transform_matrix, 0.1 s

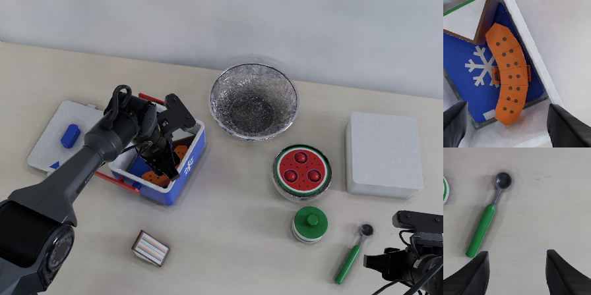R 244 -295 147, 33 0 -94, 0 -100 -1, 46. L 392 190 135, 15 -5 -99, -70 -71 -7, 65. Camera 8 -3 963, 45 7 -89, 16 -99 0
right matrix: 0.943 -0.002 0.334 0.244 -0.004 -1.000 0.005 -0.295 0.334 -0.006 -0.943 0.147; gripper: 0.046
left matrix: 0.699 -0.700 0.146 0.392 -0.701 -0.711 -0.053 0.190 0.141 -0.065 -0.988 0.135; gripper: 0.065

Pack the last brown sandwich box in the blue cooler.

right matrix: 0.942 -0.002 0.335 0.244 -0.003 -1.000 0.005 -0.295 0.335 -0.006 -0.942 0.147
left matrix: 0.841 -0.531 0.105 0.370 -0.530 -0.847 -0.043 0.193 0.112 -0.020 -0.994 0.133; gripper: 0.066
